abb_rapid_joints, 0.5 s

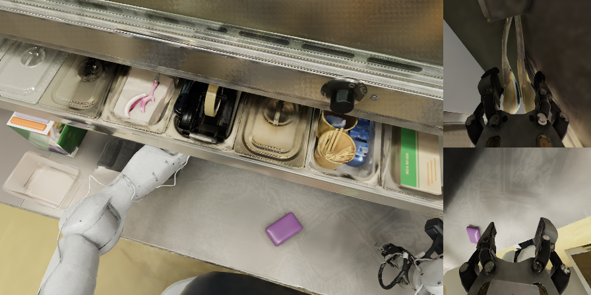R joints -86 48 74 -130 85 31 11, 338 -368 97, 32 -2 -95, -57 -80 -17, 83. L joints 32 -68 -33 -50 125 2 -29, 736 291 48, 97 15 -20, -21 6 -98, 67. Camera 182 27 864, 41 11 -91, 26 -97 0
T_ROB_R: MoveAbsJ [-86.0,48.1,74.5,-129.5,85.4,30.9,11.3], vmax, fine, tool0;
T_ROB_R: g_MoveTo 83.5;
T_ROB_L: MoveAbsJ [31.7,-67.7,-32.7,-50.2,124.9,1.6,-29.3], vmax, fine, tool0;
T_ROB_L: g_MoveTo 67.2;

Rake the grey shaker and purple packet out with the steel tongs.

T_ROB_R: g_MoveTo 84.3;
T_ROB_L: MoveAbsJ [30.1,-70.8,-30.5,-48.3,126.2,1.9,-23.8], vmax, fine, tool0;
T_ROB_L: g_MoveTo 28.4;
